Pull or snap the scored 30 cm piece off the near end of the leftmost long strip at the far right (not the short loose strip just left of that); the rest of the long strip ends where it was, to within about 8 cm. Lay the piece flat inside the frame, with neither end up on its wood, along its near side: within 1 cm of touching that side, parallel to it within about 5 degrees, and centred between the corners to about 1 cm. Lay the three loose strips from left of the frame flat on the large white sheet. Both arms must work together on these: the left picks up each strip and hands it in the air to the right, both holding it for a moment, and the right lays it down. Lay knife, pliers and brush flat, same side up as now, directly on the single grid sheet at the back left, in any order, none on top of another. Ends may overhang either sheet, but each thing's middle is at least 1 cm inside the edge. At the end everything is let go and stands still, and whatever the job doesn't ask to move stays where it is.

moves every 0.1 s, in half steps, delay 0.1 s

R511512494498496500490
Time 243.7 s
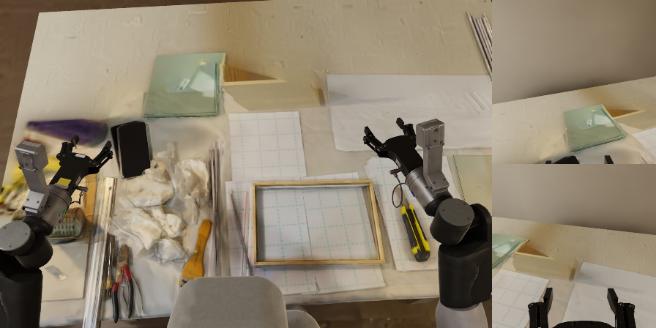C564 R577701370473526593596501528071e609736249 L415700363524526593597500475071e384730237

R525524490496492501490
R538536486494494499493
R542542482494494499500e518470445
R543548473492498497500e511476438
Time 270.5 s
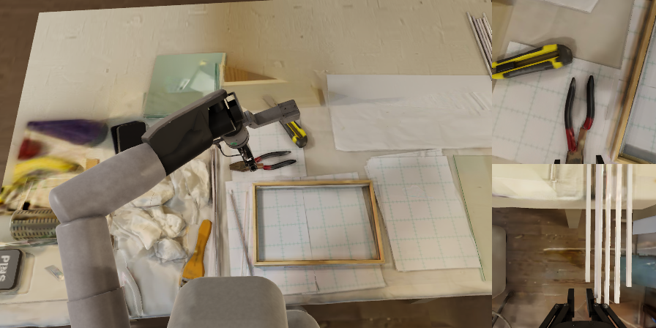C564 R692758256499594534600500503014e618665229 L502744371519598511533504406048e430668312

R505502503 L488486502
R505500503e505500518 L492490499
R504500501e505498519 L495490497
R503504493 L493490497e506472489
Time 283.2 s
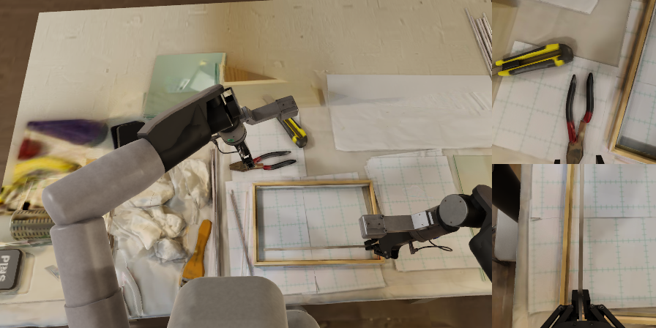C564 R570743311455589499497499600005e620664237 L500740371518598511533505406048e432659309

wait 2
R490522498498498502497
R479542497499498506497
R481534495
R485528494
R486528498501498504497
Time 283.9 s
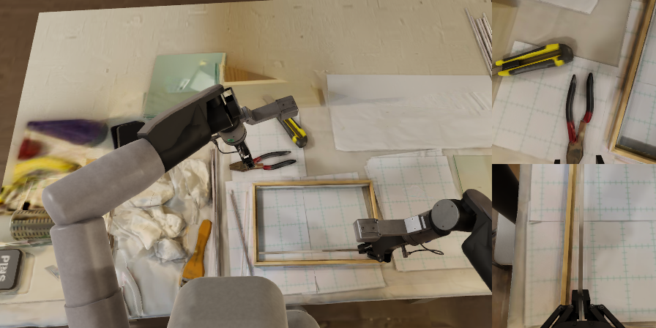C564 R567749311452588498496500600005e621666239 L500740371518598511533505406048e432659309

R485530494
R490524498499500504497
R500512498
R512506500
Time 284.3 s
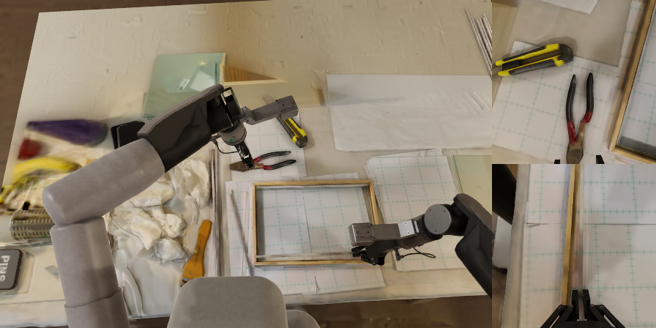C564 R564754310450587497495500600005e621667240 L500740371518598511533505406048e432659309

R514502502
R516502502
R516500502501500496497
R512506500500500488497
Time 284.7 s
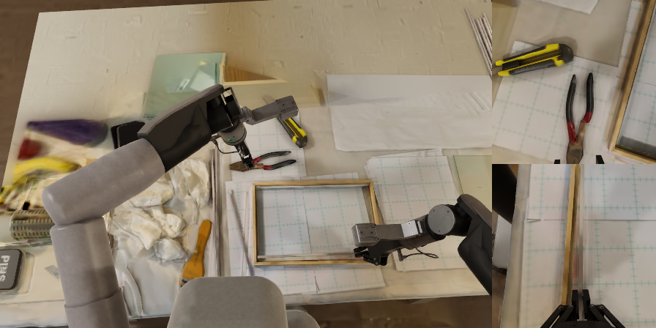C564 R566754310450587497495500600005e621667240 L500740371518598511533505406048e432659309

R506510499501500482497
R500506500500500488497
hold
hold
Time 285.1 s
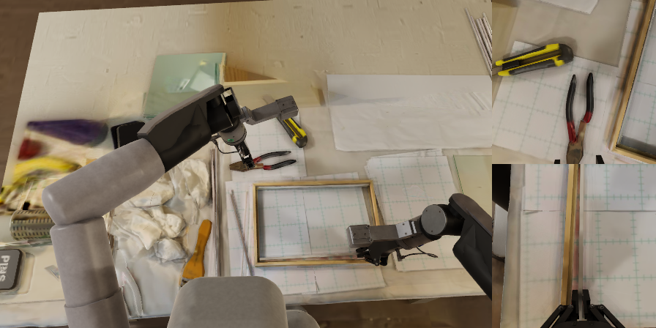C564 R568755310458591498495500600005e621667241 L500740371518598511533505406048e432659309

hold
hold
R500500500500500500514 L497502480500516502466
R500498500500500500509 L496504462500532502466
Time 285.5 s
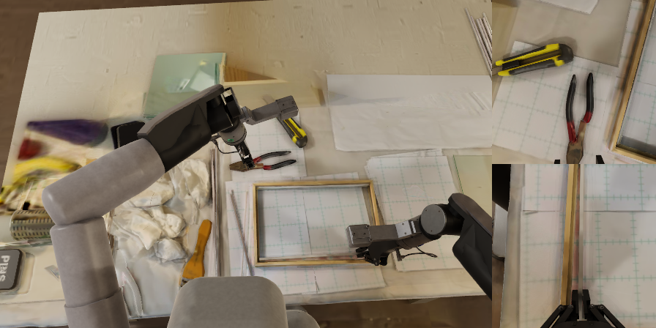C564 R568755310458591498495500600006e621667241 L501740370518598511531505405043e432658308

R500496500500500500505 L494502456501536504477
R500496500 L494502458501536504494
R500486500 L496502456501538504500
R500476500 L494504456503538504500
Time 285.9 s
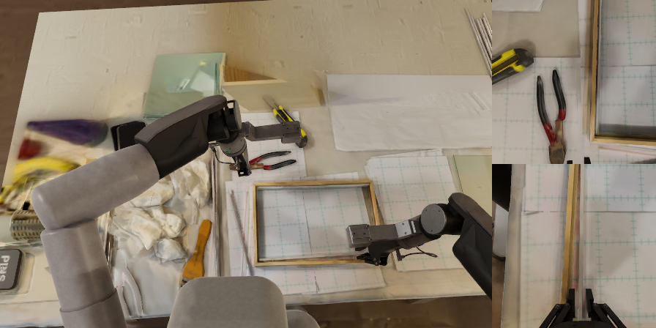C564 R568755310458591497495501600013e622667241 L500741362518598506505505400015e429655306

R476484516502502500500 L494504456503536504500
R451494527502504500500 L493504454501536504500
R434500530502504502500 L494502456501538504500
R434500530500504502500 L494502456500538502500
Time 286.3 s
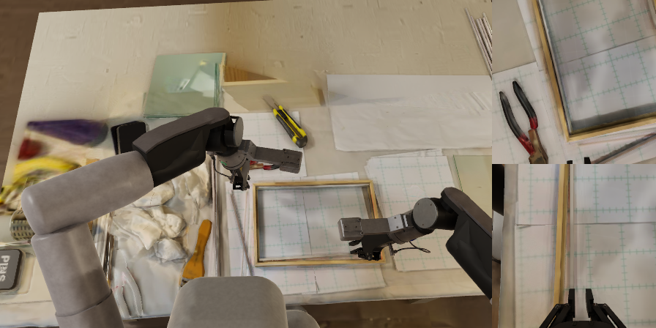C564 R562752314459591499498500600013e623671244 L500743352517599502477506403015e427652304

R458510516 L494502456500536502500
R481518505 L494504456501536504500
R498514486 L496504456501538504500
R498506470 L496504456501538504500
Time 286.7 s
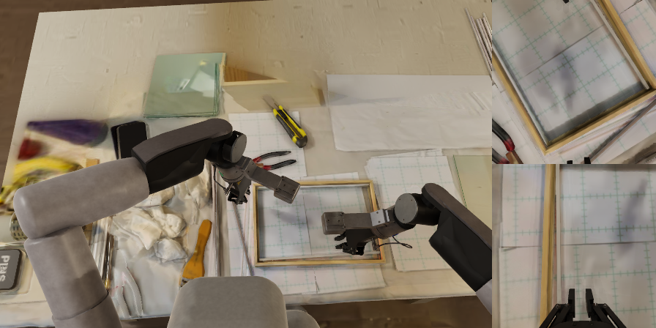C564 R555754316458591499499500600013e625679249 L499744343515599498451505413015e426649302

R502502475 L494504456501536504500
R504500487e494470489 L494504456501536504500
R501498496e495480493 L496502456501538504500
R504498497 L496502456501538504500
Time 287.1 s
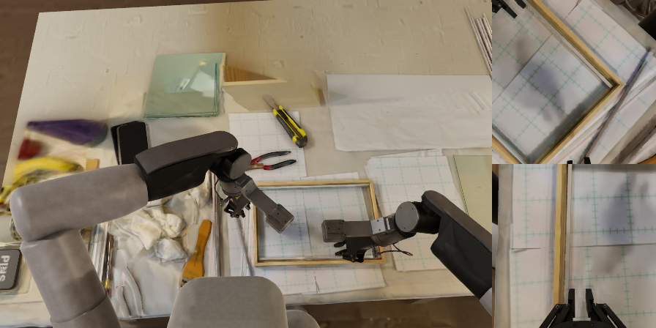C564 R555755313458591499499500600013e624673246 L498745334511599494429504430015e425648301

R499474504 L498502456500538502500
R497448508 L497502454500538502500
R494438517 L496502462501530504500
R491446520 L496500474500522502500
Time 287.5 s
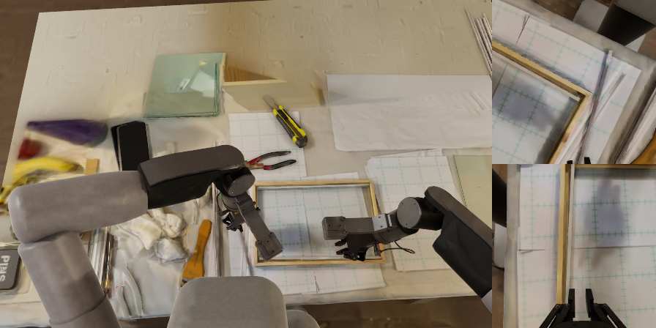C564 R554749313458591498499502600013e623673246 L498746325507599492413502451015e425647300

R486454516 L499500482500518502500
R490464514e499494508 L498500484500514502500e514480488
R494472511e497484505 L498500488500512502500e516476487
R499486506 L495500495502506502500
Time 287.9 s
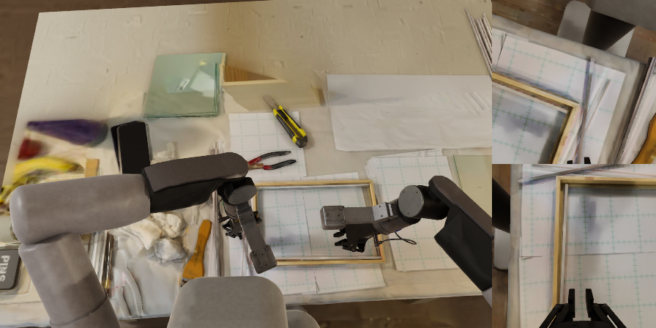C564 R552740315458591499499500600013e624674248 L497747321505599491407501463015e426645299

R500494502 L499500490500508500500
Re495480497 L498500486500512502500
Re493474495 L498500488500512502500e511486490
R504502501 L500500486500512502500e513484490
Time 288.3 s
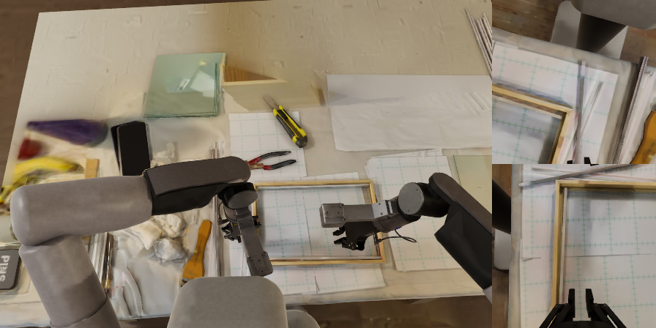C564 R552738316457591499499500600013e623672248 L497747318503600491405500469015e428643298

L496500488502512502500
L498500488502514500500
L499500492500508500500
Re495484497
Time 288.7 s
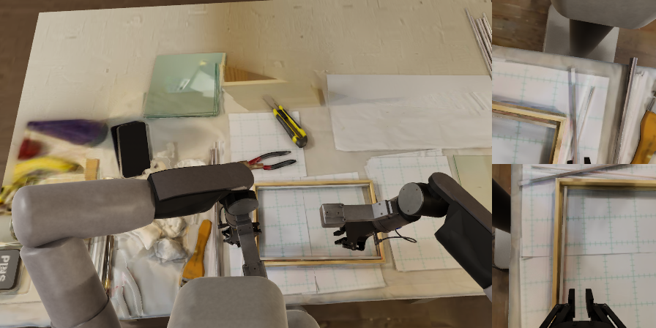C564 R552739316458591499499501600013e623670248 L497747316502600491403500477015e429642297

Re495486497
R504500501
hold
hold
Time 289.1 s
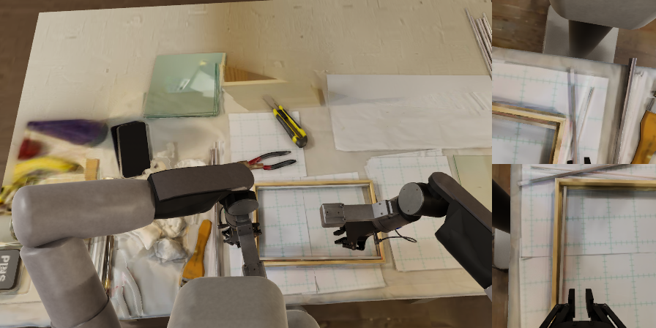C564 R552738316458591499499500600013e622668248 L497747316502600491403499477015e429642297

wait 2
L508500471493500497500
L516504441485500496500
L514506445486500498500
L514508447486500498500
L516508443485500496500
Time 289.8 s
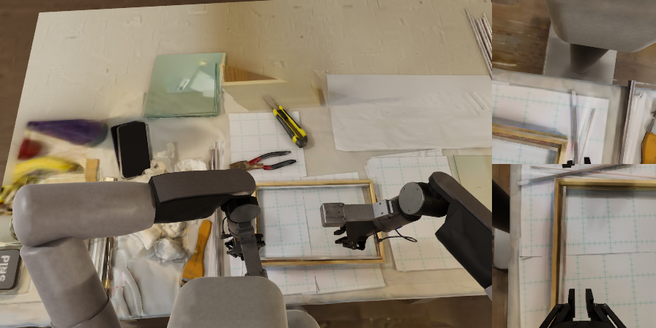C564 R552738316458591499499500600013e622668248 L499747307504598482403500477015e429642297

L514508445485500496500
L507506467492500499500
L502518488
L501528496
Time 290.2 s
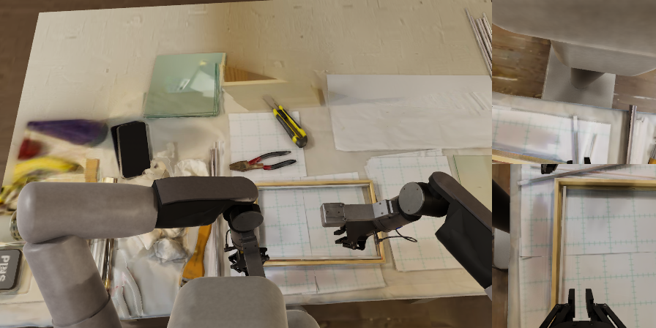C564 R552738316458591499499500600013e622668248 L502749299506597476403500477015e429644298

L497530496
L499524496
L499520496
L497518496
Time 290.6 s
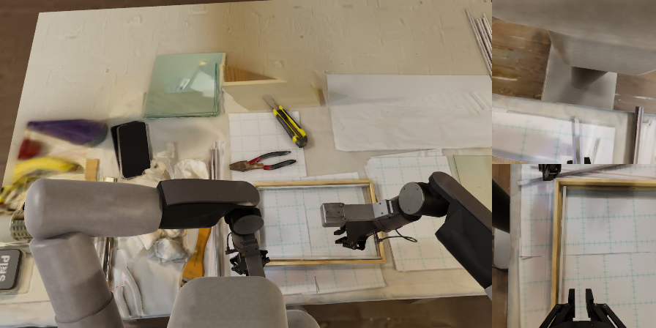C564 R552738316458591499499500600013e622668248 L502753298506597475403500477015e431645300

L498518498
L498518498
L500518498
L500512498e496516511
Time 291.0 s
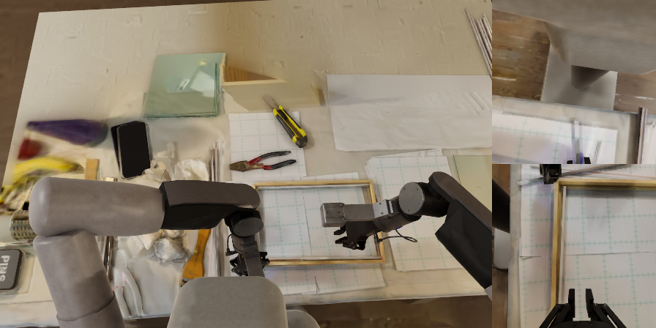C564 R552738316458591499499500600013e622668248 L502756298506597475403500477015e431647301

L500506498e493514507
hold
hold
hold
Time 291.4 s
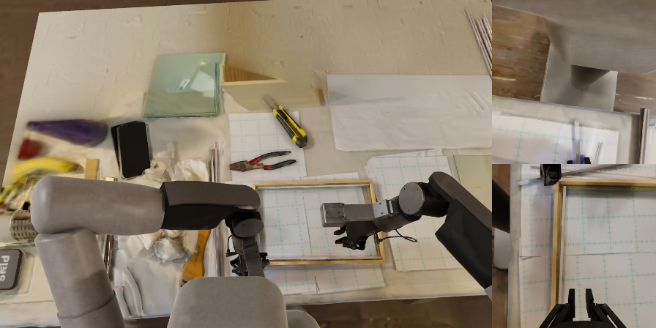C564 R552738316458591499499500600013e622668248 L502757298505597475403500477015e431648302

hold
L498502500500500500486
L498502500500500500486
L500500500500500500494
hold
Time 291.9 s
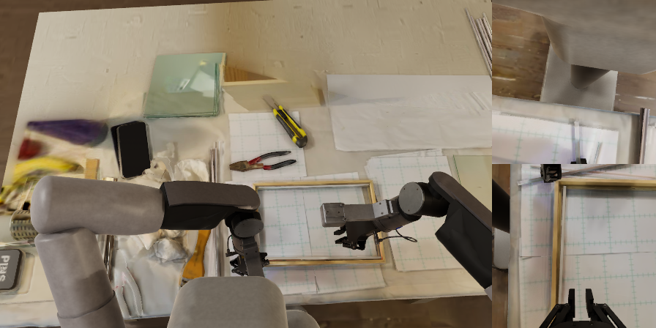C564 R552738316458591499499500600013e622668248 L502757298505597475403500477005e430648302

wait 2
L500452500
L500404500
L505428505
L505476509
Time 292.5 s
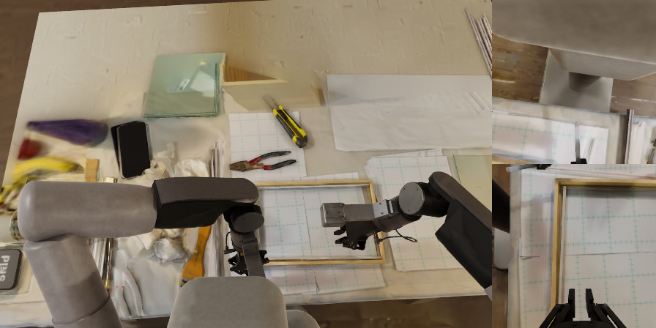C564 R552738316458591499499500600013e622668248 L501747297505597474403499477005e428645299

hold
hold
R488486512512498512516 L486496526508512497496
R477474524522496525516 L471492549517526493496
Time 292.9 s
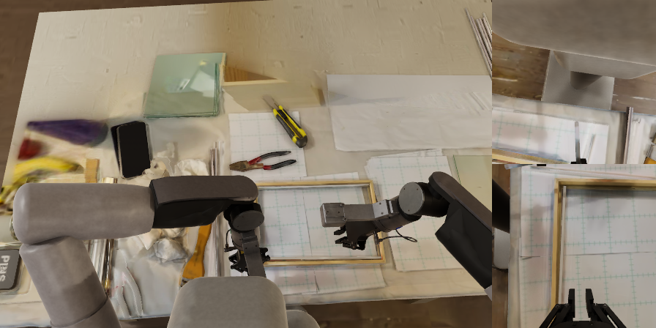C564 R552738316456590500499499600015e622668247 L501745299505597476402500480005e427644298

R476466528526496528510 L466490558521528493496
R476466528526496528500 L470492555519528493496
R476468526527496530500 L473492550519528493496
R476468526525496531500 L475492552519526495496e478494485
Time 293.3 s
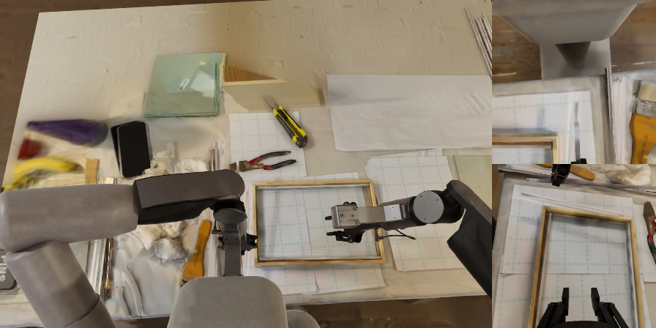C564 R546731322438577514497480598028e622668242 L495744310506599489400506502005e421644295

R477468534519494521500e511540508 L479492548518528497496e484496488
R476468544515490516500e519560536 L481494547518530499496
R467464553510486515500 L486496544518530499496
R470468559505486509500 L490498540516530500496
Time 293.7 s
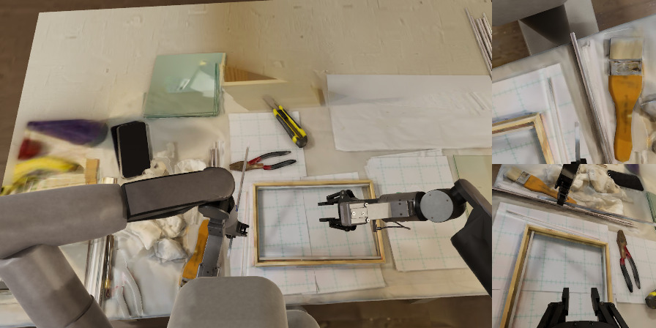C564 R541725329427566519494467594028e623676244 L490743321506600502403505525005e417644294

R466468560503486508500 L491498538514530502496
R464464558505484507500 L493500537513530504496
R461464548504486499500 L495502537511532506496
R459466538501488490500 L493504535511532506496
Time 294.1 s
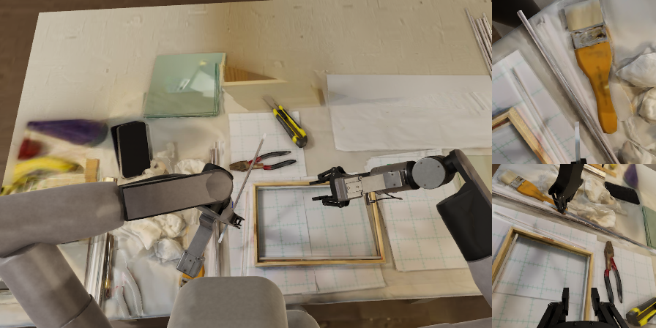C564 R537721340425565512485466593028e623697263 L488743329505599512412498547005e416646295

R458466532502488486500 L493502533509532507496e493530519
R463466536504490483500 L493500533509532509496e493530519
R474470528505490477500 L497498535509530509496
R481474521504492473500 L496494531509528509496
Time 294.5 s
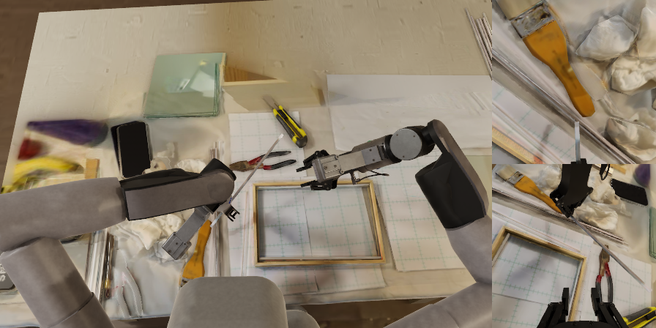C564 R530718347433574506474469592028e618695279 L485743337501598520426488566005e415651298

R490476512506492471500 L498488529509526509496
R493480507507492469500 L502486526509526509496
R493480509507492469500 L506478529514526510496
R490480512508492471500 L510472529516526512496e516486500
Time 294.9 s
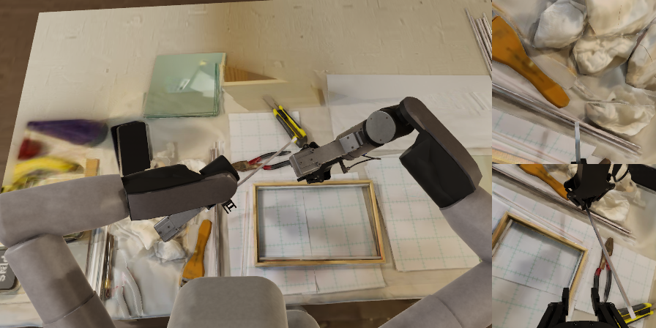C564 R528715349449586504463474589028e613677286 L485740344499596528442476578005e415654300

R478474531512488482500 L510480515509514507496e519474493
R465470548513484494500 L503490504
R465478548510484499500
R478508531504490499500e470472517
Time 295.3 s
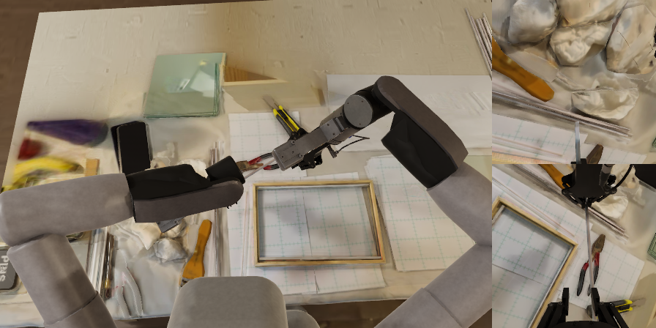C564 R524710356457590507453471583028e606666292 L486737346497594534450469581005e417651300

R491530520e484478504 Le512472486
R500532514 Le517464481
R496526511 L495496505
R495522509 L496498503
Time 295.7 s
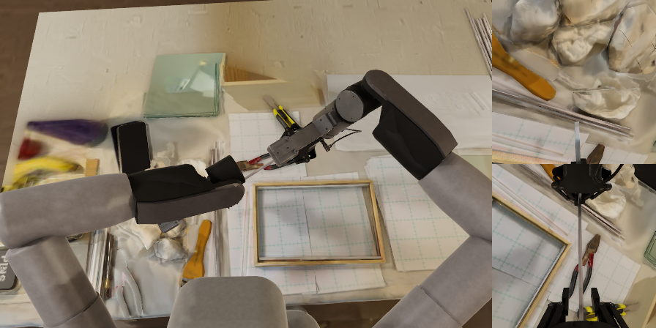C564 R522715360457590507450470582028e602662294 L486737346498594533450470581005e419648298

R497520507e492486499
R497516507e492480497 Le516472484
R499512506 Le521466481
R497510507 L496498503
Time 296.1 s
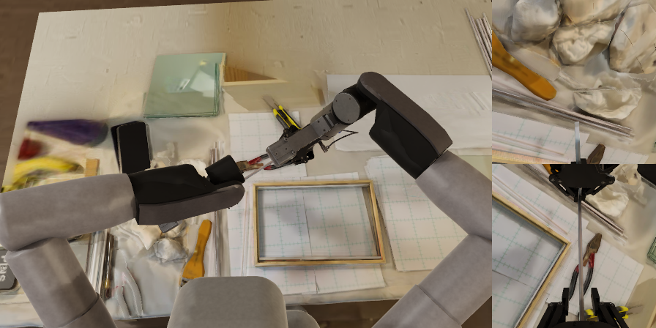C564 R522719361457590506450471582028e601661295 L486737346498594533450471581005e421645297

R497512505
R499512504
R498506502e493484497 Le512480488
Re493482495 Le512480488
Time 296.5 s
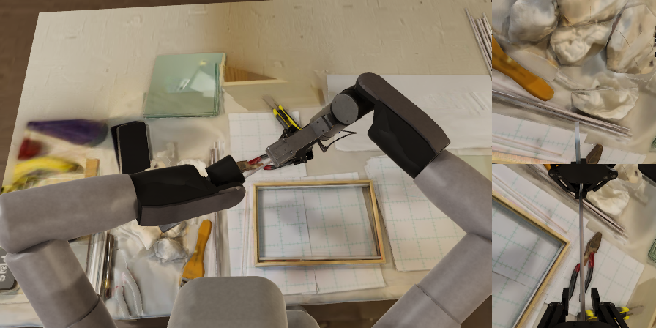C564 R521721362457590506450471582028e601661295 L486737346498594533450470581005e422643295

L496498503
hold
hold
hold
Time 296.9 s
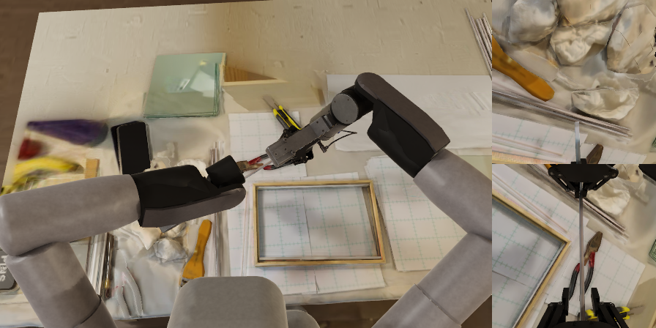C564 R522721362457590506450471582028e600659295 L486737346497594534450470581005e424641294

hold
hold
hold
R500500500502500500473
R500500500502500500473
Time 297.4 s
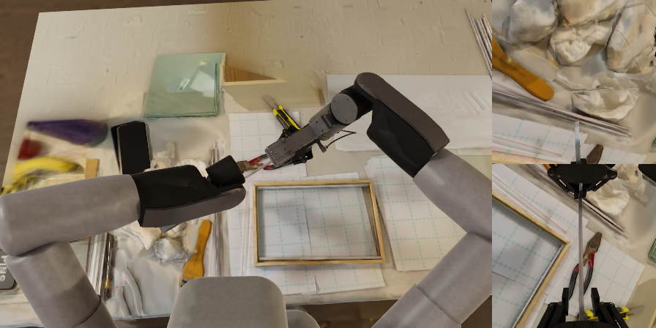C564 R521721362457590507450470582022e600659295 L486737346497594534450470581005e424641294

R500502498500500500485
hold
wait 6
L500500500500500500514
L500500500500500500510
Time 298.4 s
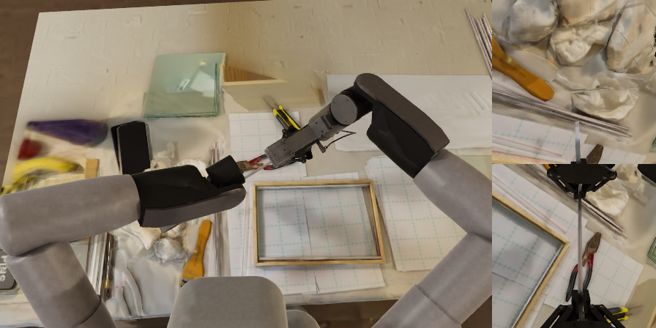C564 R521721362457590507450470581005e600659295 L486737346497594534450470581006e424641294

L500500500500500500507
hold
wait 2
L500472484498498498500
L500446470498494498500
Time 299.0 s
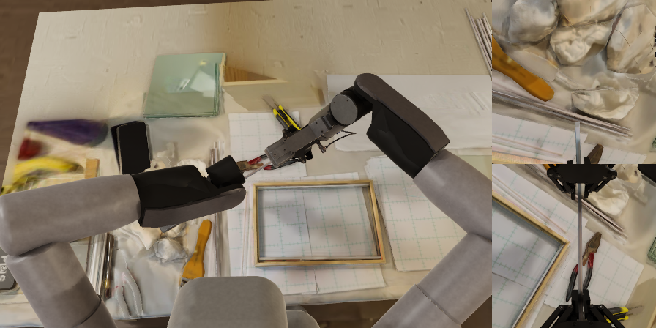C564 R521721362457590507450470582005e600659294 L486736346497594533450470581014e424640293

L499452480
R528506510499512504496 L496488484497488496500
R554514522497526508496e528506474 L492518475491478491500e517474475
R552514521497524508496e523502474 L489520483493482495500e517478479
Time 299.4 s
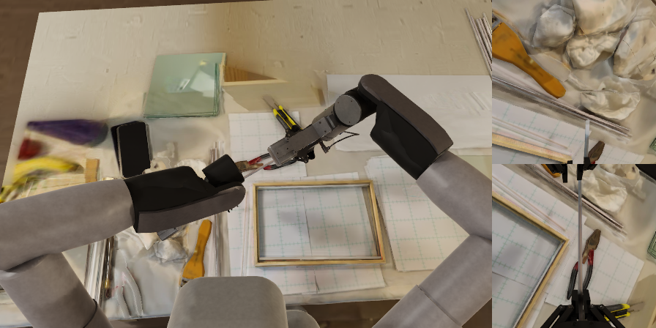C564 R524722364456589509456470584005e602660293 L486731340499596530443475578014e424635288

R552512521497524507496 L488514486493486497500
R558512526495528509496 L493514481493484493500
R552512521497524508496 L493512483493486495500
R552512523497524508496 L491510483493486497500
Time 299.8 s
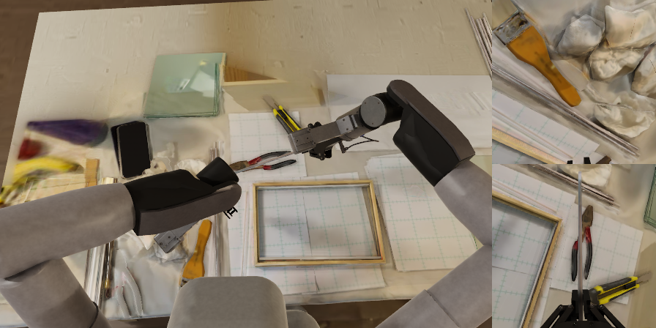C564 R535724368453587515474470592005e607662288 L485735336500597524433482572014e426633286

R560516523496528511496 L493512481491484495500
R552514523497524508496 L493510483491488495500e485510506
R552514523497524508496 L493510483491486495500e479514509
R558514526496530511496 L496514474489482494500
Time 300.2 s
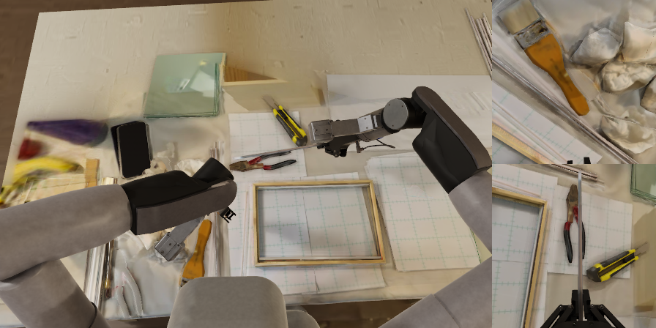C564 R545727373451584522491470595005e611666284 L484736333500598519425488565014e425632285

R554514522495526509496 L497510480491486495500
R554514520497524508496e518530485 L491508483492486497500
R560514525497528508496e518534485 L493510479490482498500e483512509
R552514523497524508496 L491508483492486499500e480518513
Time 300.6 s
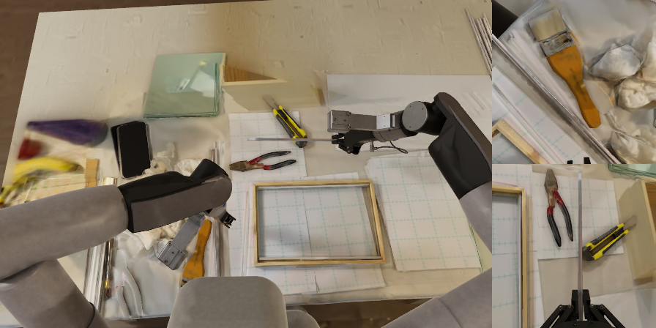C564 R556730377450582529511473596005e615671281 L483739328502599512418495557014e423633285

R552514523497524508496 L497510480490488498500
R560516525496530511496 L496512476488484498500
R554514520497524508496 L493510483490486499500
R554516520497524507496 L491508483490486501500e489512510
